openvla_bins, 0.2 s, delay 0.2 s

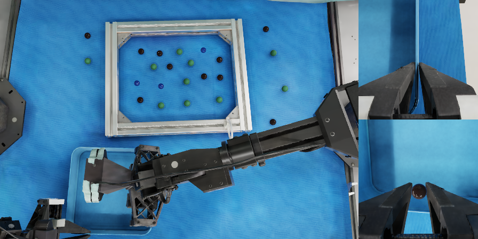R -93 153 680, -35 34 87, 1 -93 37, 14. L -207 248 686, 71 16 69, -2 98 -21, 3. Camera 791, 3 -21 -98

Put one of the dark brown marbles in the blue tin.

122 137 135 128 128 128 0 128 128 128 128 128 128 0
